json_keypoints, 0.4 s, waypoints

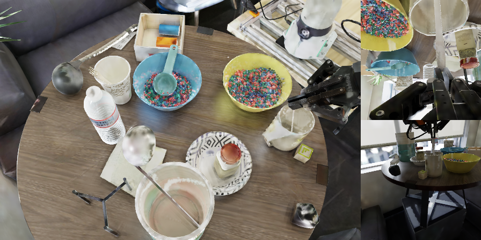R 518 197 176, 48 -54 -69, 73 68 -2, 8. Camera 892 263 679, -32 -34 -89, -73 68 0
{"arm": {"points": [460.2, 261.8, 258.7, 507.8, 187.5, 176.1, 528.1, 206.4, 175.5]}}

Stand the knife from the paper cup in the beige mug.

{"arm": {"points": [462.4, 263.2, 253.8, 516.4, 192.7, 172.5, 530.8, 206.7, 172.4]}}
